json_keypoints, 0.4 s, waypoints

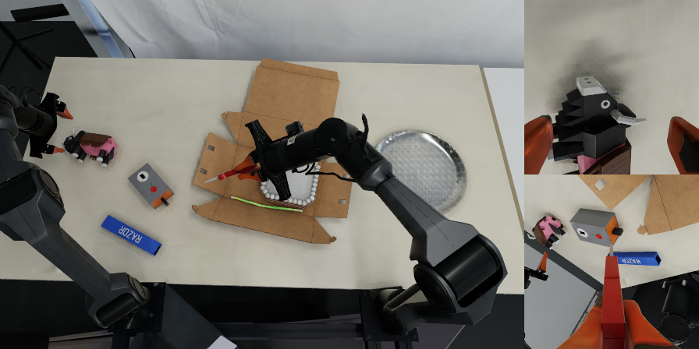R 260 44 242, 0 75 -67, -78 -41 -47, 12. L 419 543 95, 23 -2 -97, 96 -16 23, 83. Camera -5 -2 885, 37 1 -93, 2 -100 0
{"right": {"points": [259.9, -46.1, 322.0, 272.7, 50.1, 249.6, 247.7, 36.9, 234.7]}, "left": {"points": [391.2, 546.1, 211.9, 468.6, 534.9, 107.2, 369.4, 551.7, 83.2]}}

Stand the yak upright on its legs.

{"right": {"points": [259.9, -46.0, 322.0, 267.9, 47.7, 246.8, 252.3, 39.4, 237.5]}, "left": {"points": [408.4, 544.6, 155.7, 480.1, 530.2, 47.1, 378.4, 546.1, 28.3]}}
